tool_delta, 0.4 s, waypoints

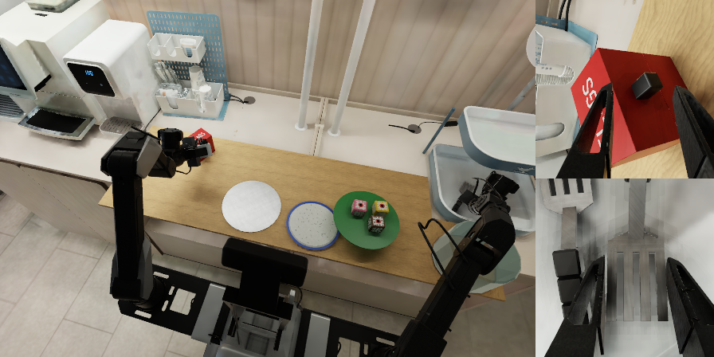R 734 865 498, 49 76 43, 66 0 -75, 36. L -239 776 694, 39 52 76, 16 78 -61, 35. Camera 904, 0 82 58, 100 0 0

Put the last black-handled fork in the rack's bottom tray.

R502500499500500500519 L495511515498499499495
